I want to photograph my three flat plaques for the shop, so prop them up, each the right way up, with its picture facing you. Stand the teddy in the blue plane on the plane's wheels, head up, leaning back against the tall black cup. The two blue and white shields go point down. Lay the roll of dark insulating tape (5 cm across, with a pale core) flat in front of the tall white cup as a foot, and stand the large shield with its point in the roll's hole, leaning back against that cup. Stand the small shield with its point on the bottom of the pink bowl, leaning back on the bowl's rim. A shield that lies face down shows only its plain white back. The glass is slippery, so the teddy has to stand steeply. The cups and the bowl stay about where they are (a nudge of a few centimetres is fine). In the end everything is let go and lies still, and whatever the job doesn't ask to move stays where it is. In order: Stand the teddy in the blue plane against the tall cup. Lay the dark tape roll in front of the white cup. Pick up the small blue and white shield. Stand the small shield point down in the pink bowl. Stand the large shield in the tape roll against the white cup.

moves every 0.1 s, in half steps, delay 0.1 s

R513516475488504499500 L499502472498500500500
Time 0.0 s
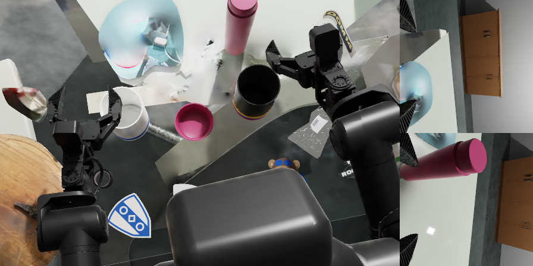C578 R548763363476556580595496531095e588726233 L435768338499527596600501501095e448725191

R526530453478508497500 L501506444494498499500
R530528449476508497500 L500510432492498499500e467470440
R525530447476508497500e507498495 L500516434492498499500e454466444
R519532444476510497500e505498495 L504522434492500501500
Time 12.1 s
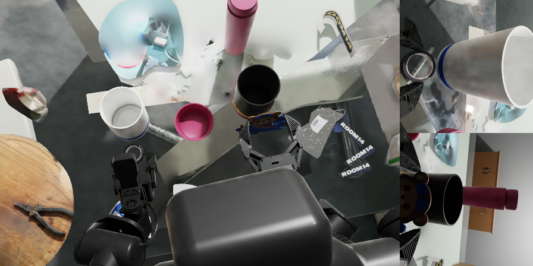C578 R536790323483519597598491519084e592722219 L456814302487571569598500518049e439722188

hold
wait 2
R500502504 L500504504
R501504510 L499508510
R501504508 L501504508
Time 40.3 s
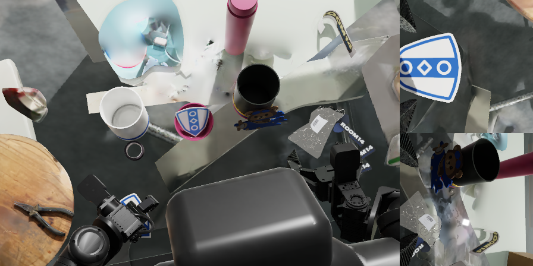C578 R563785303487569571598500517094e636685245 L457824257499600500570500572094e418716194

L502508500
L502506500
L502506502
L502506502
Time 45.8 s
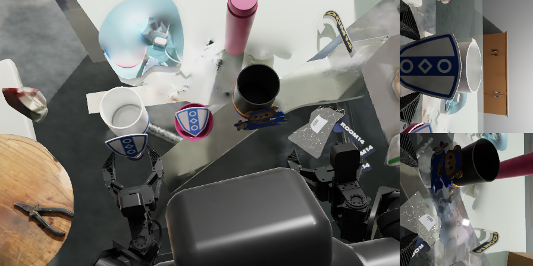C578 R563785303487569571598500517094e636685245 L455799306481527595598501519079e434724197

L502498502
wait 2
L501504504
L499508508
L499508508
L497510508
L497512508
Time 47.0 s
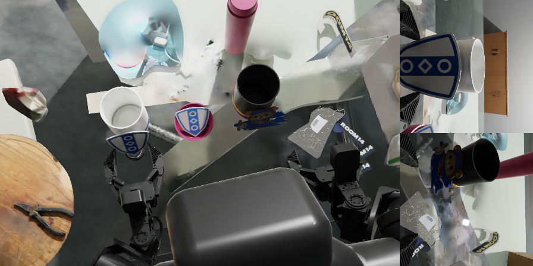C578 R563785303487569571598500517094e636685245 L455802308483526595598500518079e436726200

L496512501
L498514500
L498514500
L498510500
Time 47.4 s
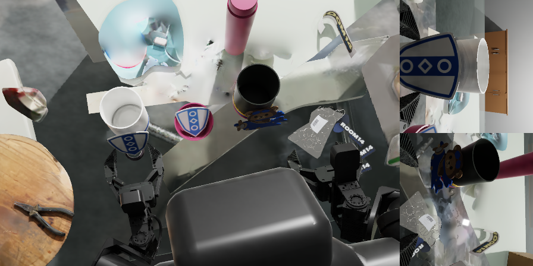C578 R563785303487569571598500517094e636685245 L455805308483527595598500518079e438727201

L498508502
L498508502
L498508502
L498506500
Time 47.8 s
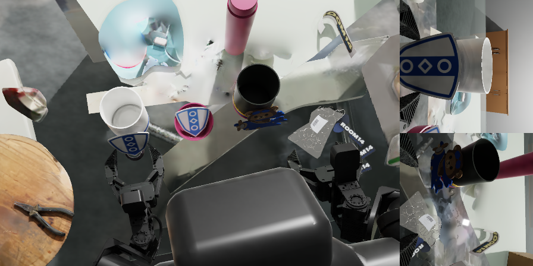C578 R563785303487569571598500517094e636685245 L455806308483526595598500518079e440727203

L498506500
L498508500
L498508500
L500500500
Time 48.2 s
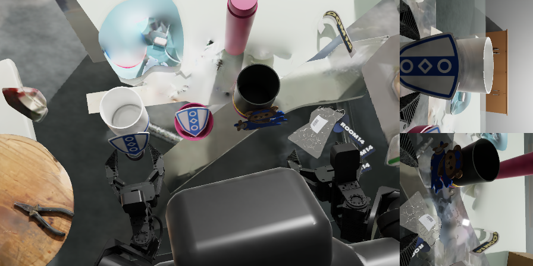C578 R563785303487569571598500517094e636685245 L455807308483526595598500518079e441727203

L500500500500500500490
hold
L498504498
hold
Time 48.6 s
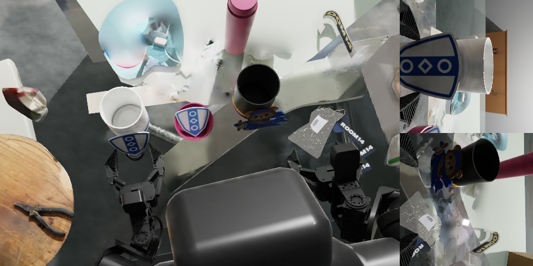C578 R563785303487569571598500517094e636685245 L455807308482526595598500518079e441728203

hold
L500500500500500500516
L500500498500500500516
L500500496500500500514
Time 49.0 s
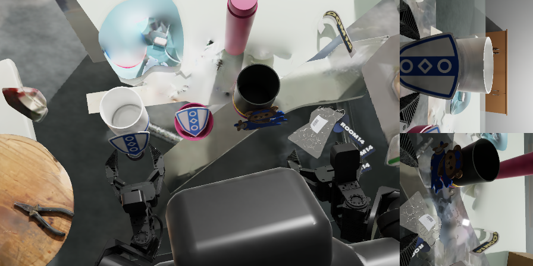C578 R563785303487569571598500517094e636685245 L455807308483526595598500518087e441728203

L501498494500500500507
L502496484
L501494474
L504494464
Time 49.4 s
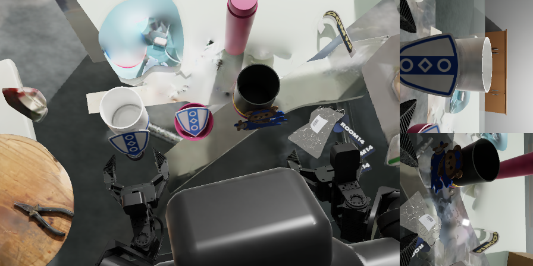C578 R563785303487569571598500517094e636685245 L456806306483525595598500518094e440727201

L507492459
L507490459
L507490461
L506488465
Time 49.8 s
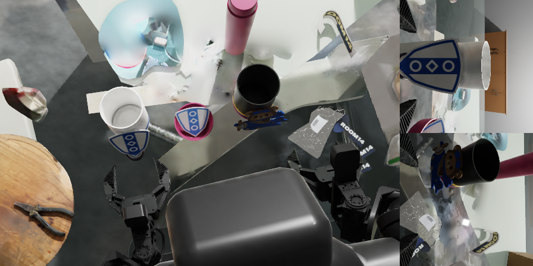C578 R563785303487569571598500517094e636685245 L457803299483525595598500518094e438725197

L506488466
L504486470
L505486474
L505484478
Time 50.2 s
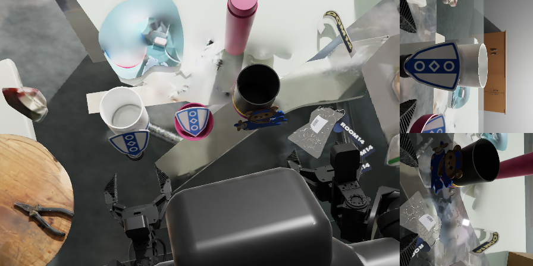C578 R563785303487569571598500517094e636685245 L458800294483525595598500518094e436723192

L504484480
L502484482
L502486484
L501492488
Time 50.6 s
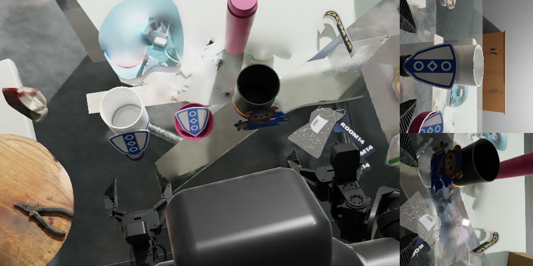C578 R563785303487569571598500517094e636685245 L458797291483526595598500518094e434721190

L501498492
L500502496
hold
hold
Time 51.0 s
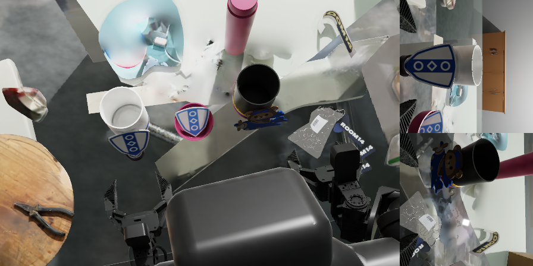C578 R563785303487569571598500517094e636685245 L459797291483526595598500518094e433721189

hold
hold
hold
hold
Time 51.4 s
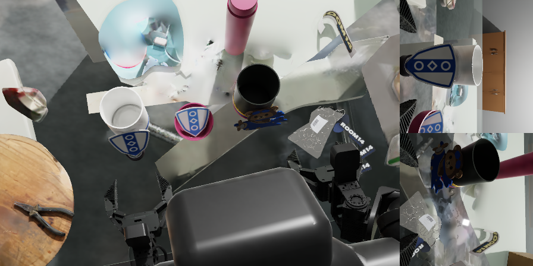C578 R563785303487569571598500517094e636685245 L459797291483526595598500518094e433721189

hold
hold
hold
hold
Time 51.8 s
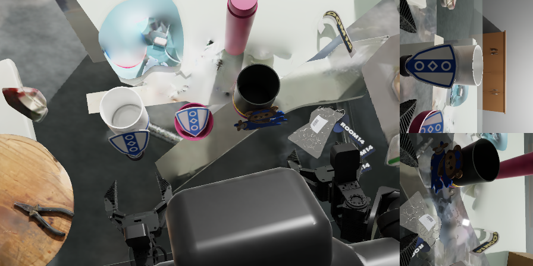C578 R563785303487569571598500517094e636685245 L459797291483526595598500518094e433721189

hold
hold
hold
hold
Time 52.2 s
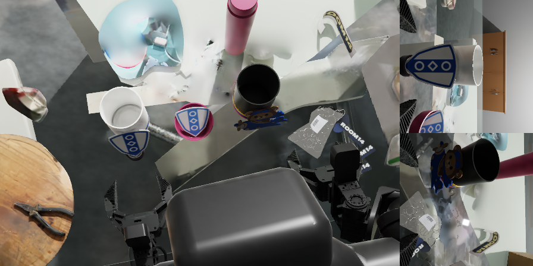C578 R563785303487569571598500517094e636685245 L459797291483526595598500518094e433721189

done
